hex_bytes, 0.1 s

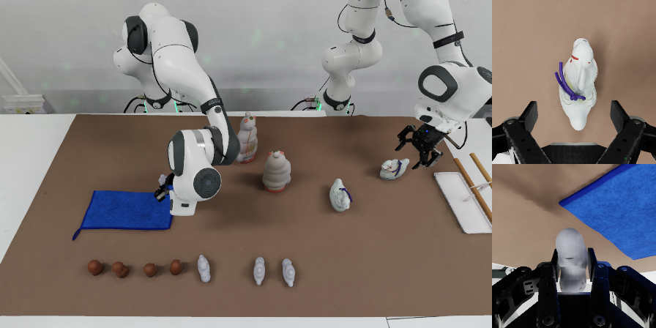R -252 792 498, -50 74 45, -65 2 -76, 35. L 581 777 603, -20 98 -7, -37 -1 93, 85. Camera 875, 1 80 60, 100 -2 0

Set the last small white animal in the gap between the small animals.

8768157A275E7FA74DFEC7FC8017FB800800800099
